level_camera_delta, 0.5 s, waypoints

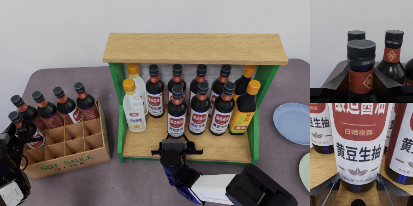R 40 778 434, 3 26 97, 100 -1 -2, 47. L -478 658 432, -15 1 99, 99 -2 15, 28. Camera 871, -4 80 60, 100 5 0

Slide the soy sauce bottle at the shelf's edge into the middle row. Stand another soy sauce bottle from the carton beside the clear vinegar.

R506503522500500499499 L500468500501500502482
